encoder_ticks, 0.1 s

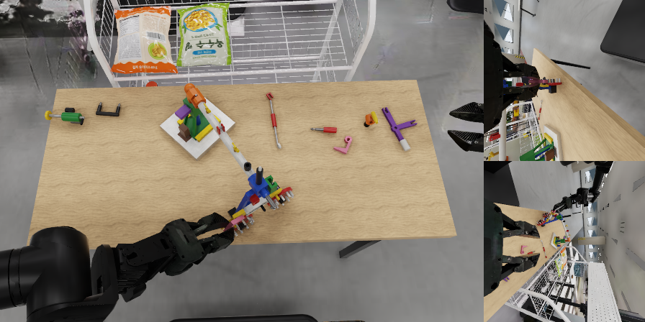R joints -39 -70 58 -54 -72 -23 84, 473 -402 240, 33 91 -24, 94 -34 0, 37. L joints -66 66 -105 -138 -111 -23 -21, 318 33 103, 38 -63 -68, 85 52 0, 7. Camera 157 10 846, 38 -2 -92, -3 -100 0
1607,1257,2714,1439,1225,1785,3005,37,1300,2798,851,480,784,1786,1811,7

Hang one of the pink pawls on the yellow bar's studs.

1607,1257,2714,1439,1225,1785,3005,38,1233,2721,892,494,957,1651,1737,0
